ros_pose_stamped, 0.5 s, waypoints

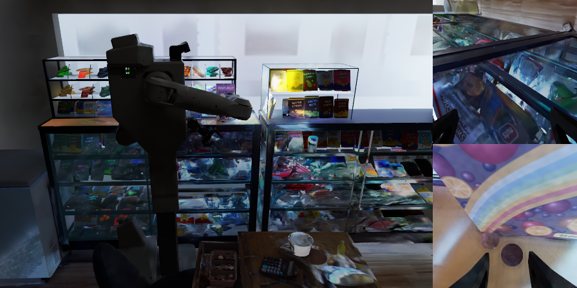R 417 364 43, -9 71 -69, 99 2 -10, 38. L 352 248 -100, 75 1 -66, -66 1 -75, 89. Camera 62 -1807 640, 13 93 -34, 99 -14 0
right_pose: {position: {x: 0.4167, y: 0.3641, z: 0.0433}, orientation: {x: -0.657, y: -0.644, z: -0.237, w: 0.311}}
right_gripper: {position: 0.0376}
left_pose: {position: {x: 0.3523, y: 0.2483, z: -0.0997}, orientation: {x: -0.642, y: 0.646, z: -0.290, w: 0.296}}
left_gripper: {position: 0.0891}

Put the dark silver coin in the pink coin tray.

right_pose: {position: {x: 0.4172, y: 0.3704, z: 0.0084}, orientation: {x: -0.658, y: -0.644, z: -0.236, w: 0.310}}
right_gripper: {position: 0.0387}
left_pose: {position: {x: 0.3514, y: 0.2505, z: -0.0999}, orientation: {x: -0.642, y: 0.646, z: -0.290, w: 0.296}}
